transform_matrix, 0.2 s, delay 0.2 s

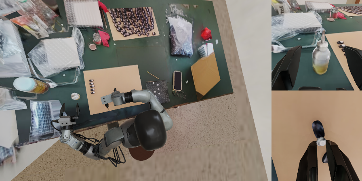R 196 85 28, 0 -1 -100, 100 9 0, 11. L 191 341 120, 97 -20 -14, -20 -98 2, 61. Camera 176 168 847, 5 -29 -95, -17 -95 28
right matrix: -0.093 0.996 -0.001 0.196 0.996 0.093 -0.011 0.085 -0.011 -0.002 -1.000 0.028; gripper: 0.011
left matrix: 0.140 -0.202 0.969 0.191 -0.014 -0.979 -0.202 0.341 0.990 0.015 -0.140 0.120; gripper: 0.061

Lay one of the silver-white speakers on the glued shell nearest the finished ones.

right matrix: -0.094 0.996 -0.003 0.195 0.996 0.094 -0.012 0.088 -0.011 -0.004 -1.000 0.029; gripper: 0.005
left gripper: 0.062
